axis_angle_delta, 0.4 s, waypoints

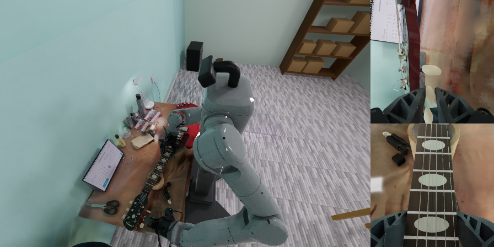R 249 18 72, 15 60 -79, 98 -22 2, 50. L 272 366 56, 91 -18 -38, -40 -12 -91, 10. Camera 57 436 902, 11 -65 -75, -98 -17 0

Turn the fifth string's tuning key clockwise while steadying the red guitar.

right position: 0.0 -0.1 0.0; rotation: -0.31 -0.88 0.37 0.2; gripper: 0.9
left position: 0.1 0.2 0.0; rotation: 0.92 -0.17 -0.35 3.4; gripper: 2.2
